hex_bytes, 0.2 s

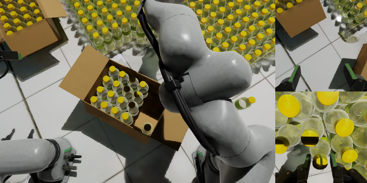R 122 764 608, 1 100 -1, 96 0 27, 46. L -486 555 297, 3 90 44, 100 -4 1, 90. Camera 925, -3 96 28, 100 3 0

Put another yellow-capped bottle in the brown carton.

7F87FD7FF8008008007EB800800800800800800018
